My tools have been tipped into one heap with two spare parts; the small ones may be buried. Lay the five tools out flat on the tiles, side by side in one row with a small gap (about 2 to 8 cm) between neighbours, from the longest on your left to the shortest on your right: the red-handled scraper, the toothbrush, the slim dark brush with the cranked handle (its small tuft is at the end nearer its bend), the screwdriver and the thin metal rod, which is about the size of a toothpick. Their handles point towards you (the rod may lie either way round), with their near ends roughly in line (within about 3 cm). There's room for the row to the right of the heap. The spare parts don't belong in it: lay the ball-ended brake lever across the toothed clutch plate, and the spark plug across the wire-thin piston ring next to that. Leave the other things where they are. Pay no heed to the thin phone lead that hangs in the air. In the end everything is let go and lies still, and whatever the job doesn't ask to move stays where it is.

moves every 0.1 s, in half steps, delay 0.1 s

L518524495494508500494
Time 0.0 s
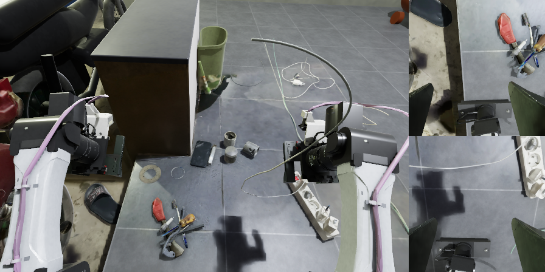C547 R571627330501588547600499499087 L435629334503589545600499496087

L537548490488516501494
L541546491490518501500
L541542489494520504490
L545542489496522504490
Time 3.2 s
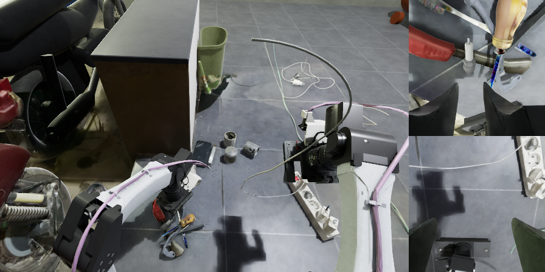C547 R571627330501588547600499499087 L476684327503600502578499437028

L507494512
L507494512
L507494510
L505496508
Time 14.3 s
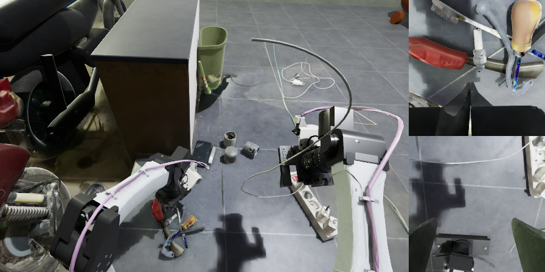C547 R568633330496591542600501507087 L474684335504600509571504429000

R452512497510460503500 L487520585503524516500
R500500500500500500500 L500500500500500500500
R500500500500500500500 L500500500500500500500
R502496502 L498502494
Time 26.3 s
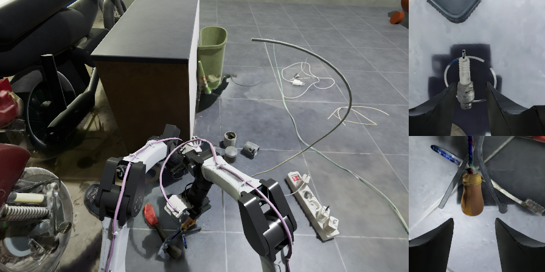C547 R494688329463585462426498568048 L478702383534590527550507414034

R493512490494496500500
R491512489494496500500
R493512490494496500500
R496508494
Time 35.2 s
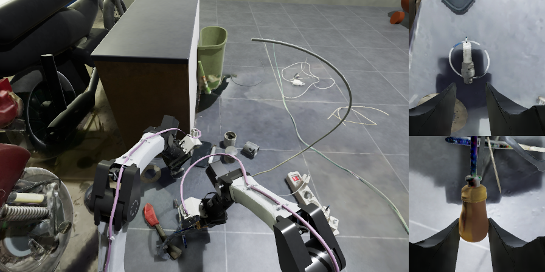C547 R509688321450585484470500595031 L477693376532592523552503414034

R547502491497544492490 L505462446512484503500
R547504493499542492490 L497450448518478503500
R549504491501542492490 L492454437516474505500
R549502491501542492490 L490464433514472507500
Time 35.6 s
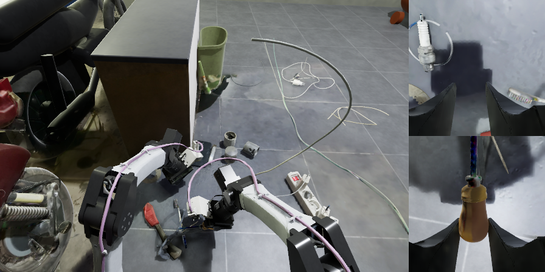C547 R515689319450586492488502599031 L478692363529592526557505418034

R549502491501544492490 L490470431514470507500
R549504493501544492490 L488472435514470507500
R551506491499544492490 L486470435514470507500
R551506491499544492490 L486470437514468505500
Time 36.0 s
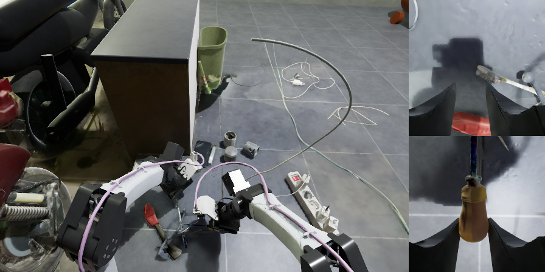C547 R520689318451587501504502600031 L477692350522593529565508424034

R549506493498544494490 L488472437514468505500
R549506493500544494490 L488474437516468505500
R549506493501544492490 L488476437516468507500
R549506491499544492490 L488478439516468507500
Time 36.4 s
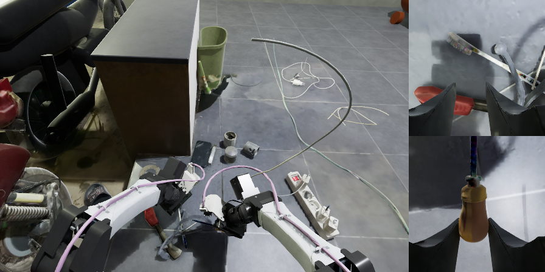C547 R526689316454588510525502597031 L476691334515593532574511434034

R549506493499544492490 L486478439514466507500
R551506493501546492490 L484480433512466507500
R549506493500544494490 L484482437514466507500
R551506491500544494490 L486482437514466505500
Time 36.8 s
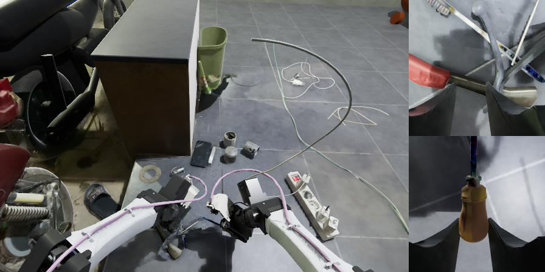C547 R532689314459589518543502590031 L475691320507594535580515443034

R551508491498544494490 L484484435514464505500
R549508493499544492490 L484484439514464505500
R555508491499548492490 L491478453518464503500
R561510488499554492490 L496474466520462499500
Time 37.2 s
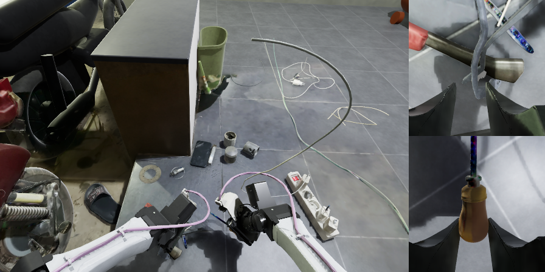C547 R538689313464590524560503580031 L473690306498594535586520452034

R565510484497558492490 L499476488518470497500
R567510482497560492490 L498480506516476497500
R567510480495562492490 L495486514514486497500
R568510478493562492490 L497486514512492499500
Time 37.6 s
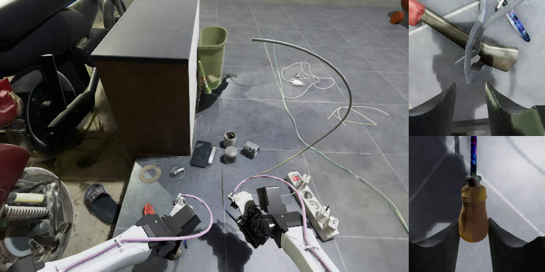C547 R545689312472591531577502564031 L473689303494593537590521462034

R568512478493562492490 L497486514512494499500
R568512478495562492490 L497486514512496499500
R568512476494560494490 L499488512510498499500
R568510474492560494490 L499492508506500500500
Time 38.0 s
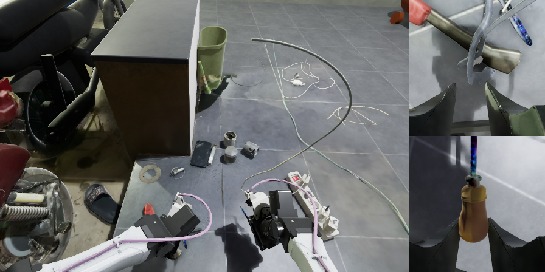C547 R555689309484592536593502535031 L473688304493591541591522465034

R566514474492560494490 L502496504
R564516474492558494490 L502498502
R552540475492548494490 L502498502
R539556478492538494490
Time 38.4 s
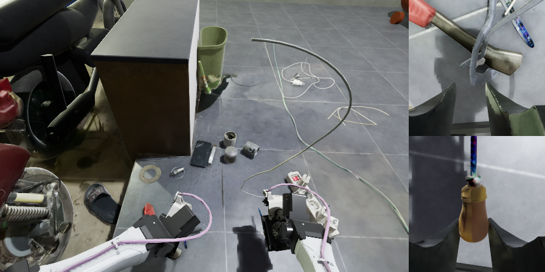C547 R563691307494593536600503509031 L472687305493591542591523466034

R531564478490528495490
R525548482490522495490
R519540483494516494490
R515536489498512494490
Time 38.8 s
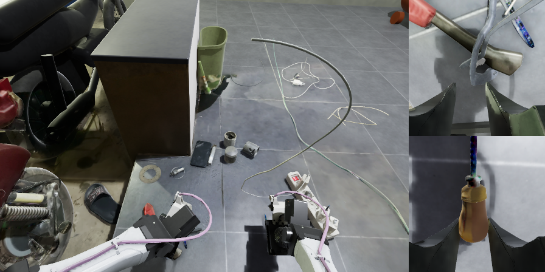C547 R565698305497594534600503500031 L472687305493591542591523466034

R515538487496510494490
R513534487494508494490
R515520491496508494490
R514508497500506494490
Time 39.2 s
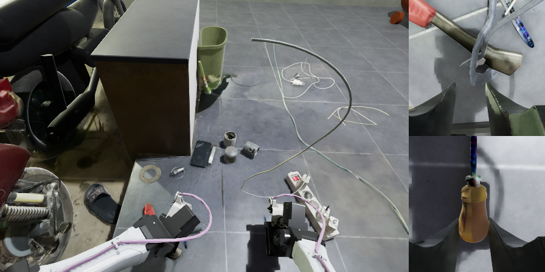C547 R565702305497594534600503500031 L472687305493591542591523466034

R514504501500506494490
R512500505502504492490
R514498507502504492490
R516498507504506492490
R516498507502506492490
R514498505502506492518
R514498505502506492518
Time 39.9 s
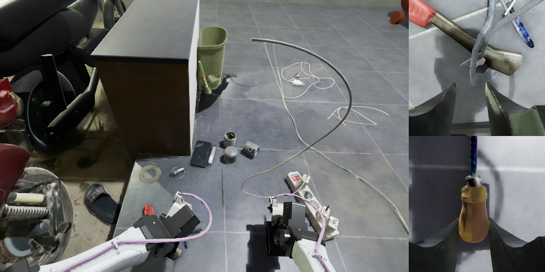C547 R565702306498594534600503500032 L472687305493591542591523466034

R514498505502506492516
R514498505502506492500
R512500503502504494500
R508500502
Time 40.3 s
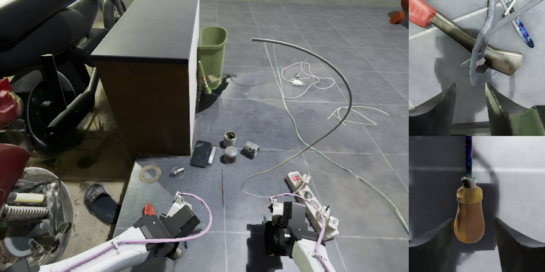C547 R566702306499594535600501498048 L472687305493591542591523465034

R504500500
hold
hold
hold
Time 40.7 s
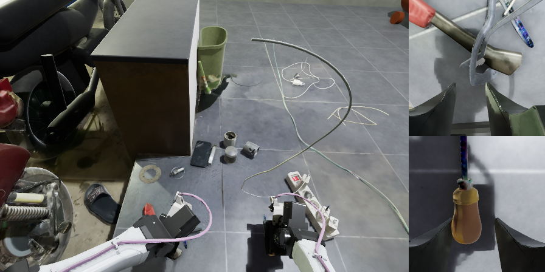C547 R567701307501593536600500498048 L473687305493591542591523465034

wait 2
R502472506502500500500 L498508496502504506494
R503446512506500500500 L497518492501508510494
R507428522510500499500 L493524488501510516500
R508428535514500497500 L483528487501510520500
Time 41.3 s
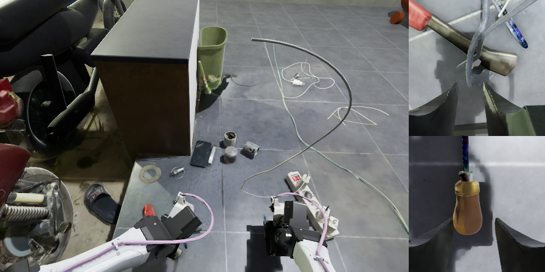C547 R567696307501593536600500498048 L475687305495590543590523462029

R503446514506500498500 L475540490501508520500
R500460498498500500500 L468548494503506518500
R500468494496500502500 L464552494501506520500
R500470498 L462546492501506520500
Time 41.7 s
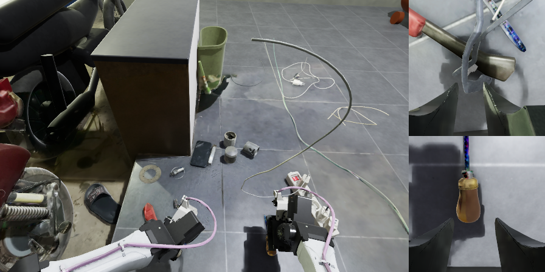C547 R567690306501593536600500498048 L475692305494589546588526460029

R500474500500500500500 L464540492499504520500
R502478504 L468534494499502516500
R503482508 L472532500501500512500
R504486506 L472530502501498510500
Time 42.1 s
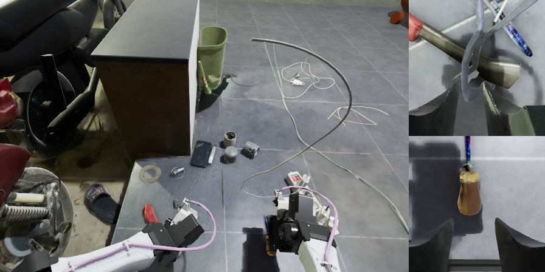C547 R566689306501594535600500498048 L475694306494588547587528458029

R502486506 L470530502499498510500
R502486506 L468526498497496512500
R504490506 L466524494497496512500
R502496502 L469522490497498512500
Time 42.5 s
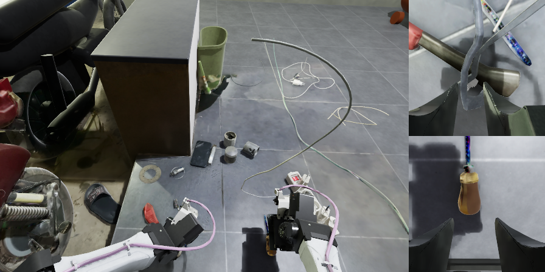C547 R567687306501593536600500498048 L475695308495587549587528459029

L469522490497498512500
L469520490497496512500
L471520490497496512500
L474516492497496510500
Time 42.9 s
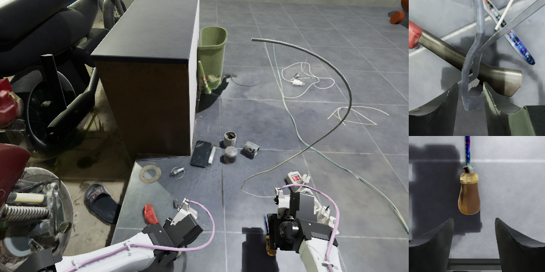C547 R567687306501593536600500498048 L473697307493587548586530459029

L484510495498498506500
L490504497
L496502498
hold
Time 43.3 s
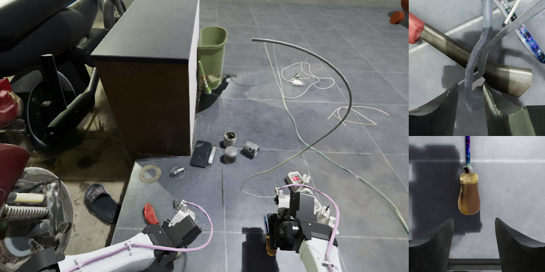C547 R567687306501593536600500498048 L471698307491587548586531459029

hold
hold
L498502498500500502472
L498500498500500502472
L500500498500500500489
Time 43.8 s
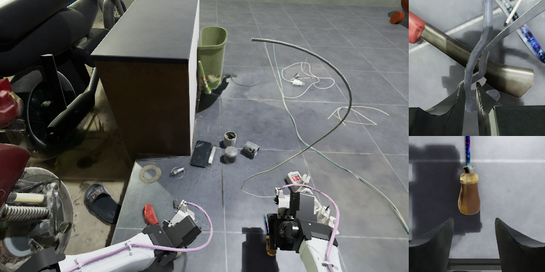C547 R567687306501593536600500498048 L471698307490587548586532459010

L502502496498500500493
L502502496498500500493
L502502496498500500493
L510480503502500494493
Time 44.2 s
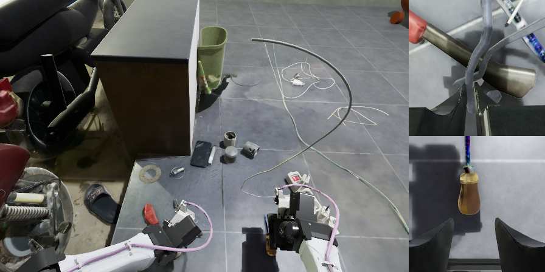C547 R567687306501593536600500498048 L471698307490587548585532460008

L519458509505500490493
L519430511507500488493
L531404520511500485493
L529418520511500485493
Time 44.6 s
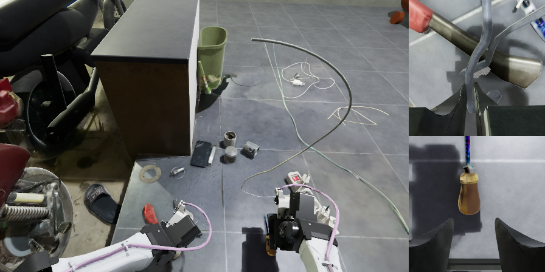C547 R567687306501593536600500498048 L469694305487588545584534459008

L521444515509500489493
L511464509504500492493
L510466507504500494493
L513464509504500492493
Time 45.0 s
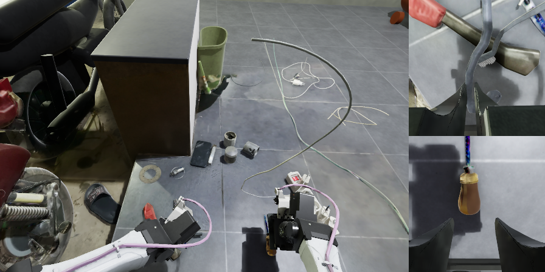C547 R567687306501593536600500498048 L468688304486588545584535458008

L517466511507500490493
L521470515509500489493
L523472515509500487493
L521474515509500489493
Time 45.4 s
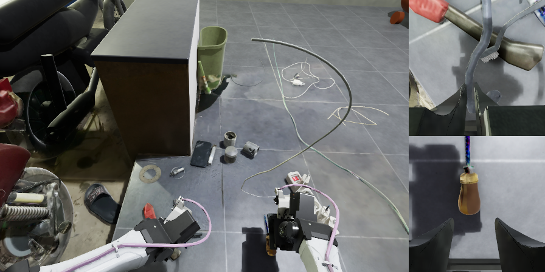C547 R567687306501593536600500498048 L467687304485589544584535458008

L521474515509500489493
L521474515509500489493
L517478513507500490493
L512488507504500494493
L506496502
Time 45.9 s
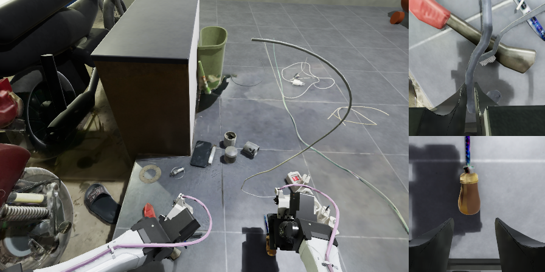C547 R567687306501593536600500498048 L470684306489588547585533459008

L504498502
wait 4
R483494509500490500500 L481506523496502498493
R465488518500478500500 L461512544494504496493
R469488516500480500500 L462514534492506499493
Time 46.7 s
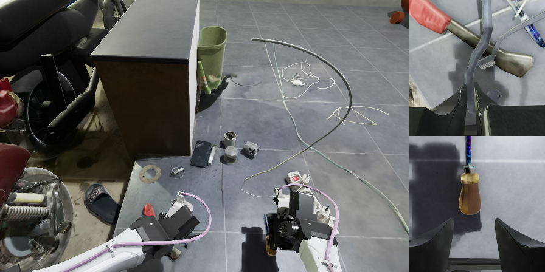C547 R565686307500594535600500502048 L469684310492587548588529463008

R471492512500482500500 L468510532490516503493
R469496508498480500500 L475506543490520501493
R463494510498476498500 L476500561494520498493
R461494512498476498500 L482492569494522496493
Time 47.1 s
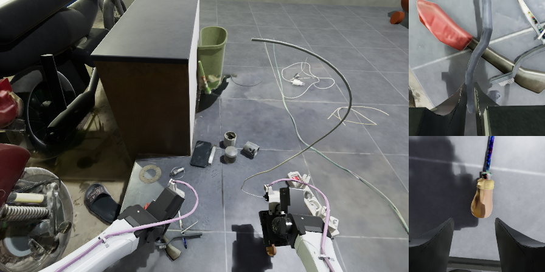C547 R560685309496594534599500513048 L464683319494588548588527461008

R457496509498474498500 L478496571492524496493
R455500507496474498500 L472504570490526495493
R454502505496472498500 L466512568488526495493
R468500504498480498500 L479512547490524497493
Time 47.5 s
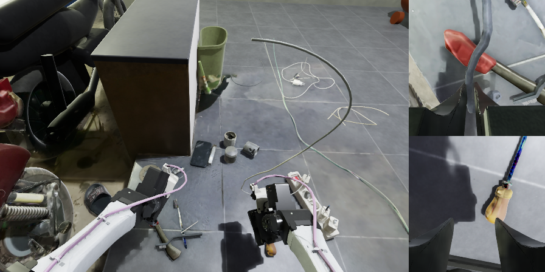C547 R552685310491595531596500528048 L458682332499589546587524457008

R468500504498478498495 L481510549490526495493
R462500506496476498495 L478510557490524493493
R454502505496470498500 L467510572491522491493
R468502502496478498500 L481510549492520494493
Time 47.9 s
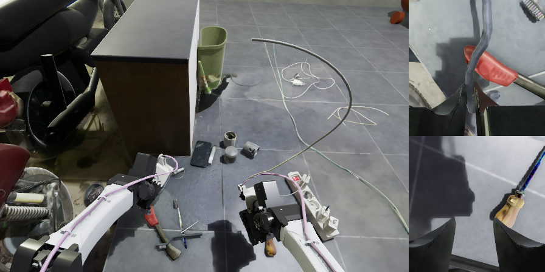C547 R547686311488595527591500541044 L452683342503591542585520451008

R466500502498478498500 L481510549494522494493
R460500503498476498500 L478512557493522492493
R452502503496470496500 L468514568491522491493
R468502502498480498500 L479516541490518493493
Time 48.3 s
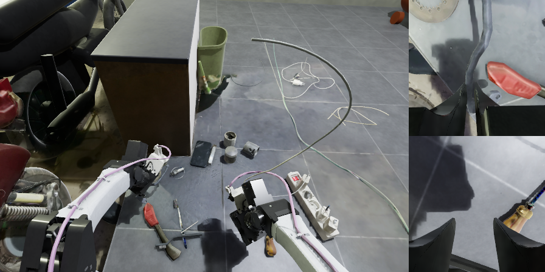C547 R540686311486596524585499552044 L447683353508591540582517445008

R466502504498478496500 L481516541491520491493
R460500503498474496500 L477514551489520489493
R452502503496470496500 L468516568489520489493
R452502503496468496495 L466522570489520489493
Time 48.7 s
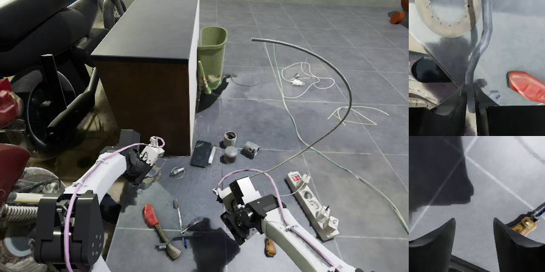C547 R535686312485597520579499562044 L443683360512592536579513441008

R450504503496468496495 L468524570491522487493
R452504501496468496500 L470526564491522487493
R448504501496464494500 L477548551493520490493
R442504500496460494500 L485570541495518490493
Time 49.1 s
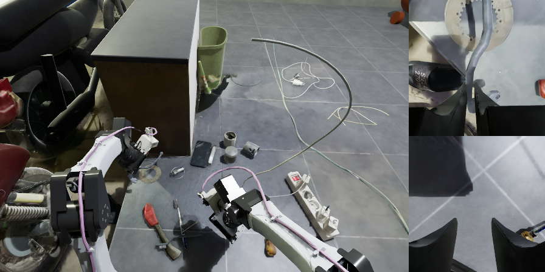C547 R526687313485598515566499576040 L435686374518594531575507435008

R452504501498468494500 L495570522495514492493
R456504499498470494500 L502574494491510491493
R456502499498468494500 L508574470487506491493
R454504501498468494500 L509582454483506491493
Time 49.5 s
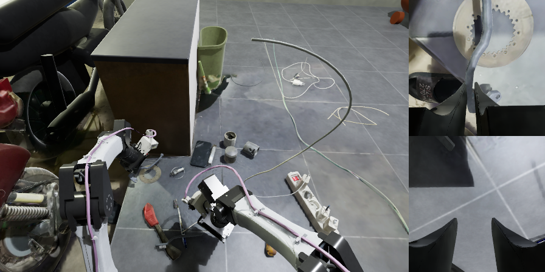C547 R519687313485598511553498585040 L434693377520594529573506432008

R448504501497462492495 L514564461485506491493
R440506500497458492495 L519536483492508494493
R432506502499452490495 L516518493496508494493
R432506502501450490500 L517518491494506494493
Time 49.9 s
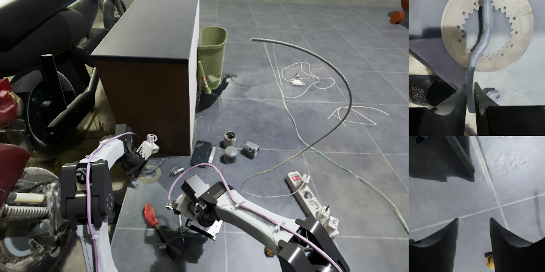C547 R509688314488599505532499595034 L435698375520594526572504431008

R434506502501452490500 L513518491494506494515
R442506502501456490500 L513518491494506494515
R456506501501464492500 L511518491494506494512
R464506502502470494500 L511518491496506494500
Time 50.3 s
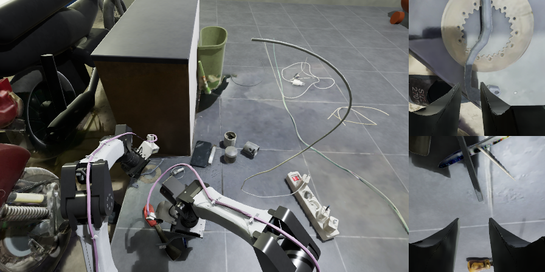C547 R498688315491600503509498600033 L435698375521594526572503431022

R470504500502474494500 L509518491494504494500
R472506498500476494500 L507516490494502496500
R476506496500480494500 L505514490
R480508497500482494500 L502506494
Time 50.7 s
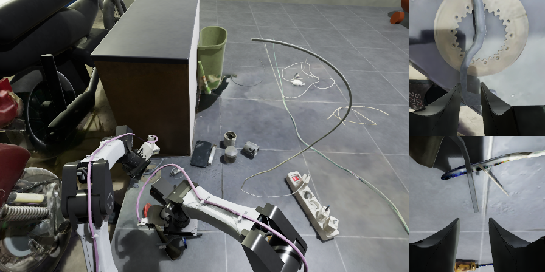C547 R494688316492600503498497600033 L436700375524594524571500429022

R482506497500484496500 L500502496
R488512495499482492500 L500502496
R494518494497482490500 L500502496
R497520492497484490500 L500502496
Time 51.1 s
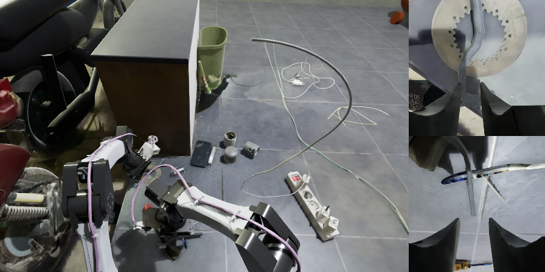C547 R492689316495600502490498600033 L436700374524594524571500429022

R498514494499488492500 L498502496
R496508494500492496500 L498502496
R496504496500494498500 L500502496
R498506494 L500502496
